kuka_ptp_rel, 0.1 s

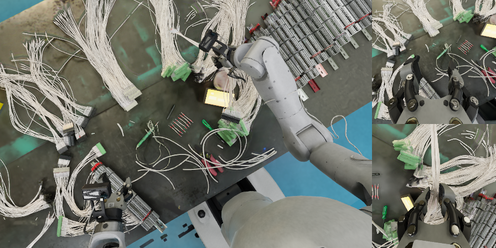R joints -54 -83 85 -83 -81 -20 74, 577 -214 154, 55 16 -82, 41 -91 11, 19. L joints 103 -74 -119 -130 47 -36 -63, 376 312 259, 75 -35 -56, -45 -89 -4, 61. Camera 345 65 921, 8 -5 -100, -53 -85 0

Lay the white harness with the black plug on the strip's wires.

R: PTP_REL {A1 -0.59, A2 0.41, A3 -0.54, A4 -1.04, A5 1.76, A6 -2.84, A7 0.14}
R: GRIP(0.0)
L: PTP_REL {A1 -2.58, A2 2.02, A3 2.41, A4 1.73, A5 -1.11, A6 -1.47, A7 -0.39}
L: GRIP(59.8)
